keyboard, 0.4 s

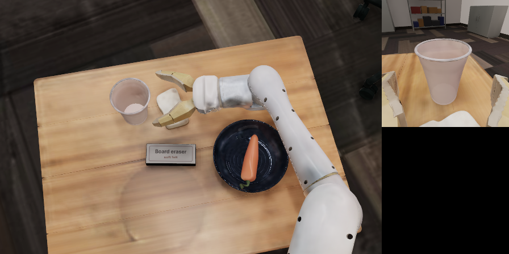R -92 1148 503, -98 18 0, -1 0 100, 129. Camera 1253, 0 94 35, 100 0 0

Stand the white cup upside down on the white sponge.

> a50 f20 w1
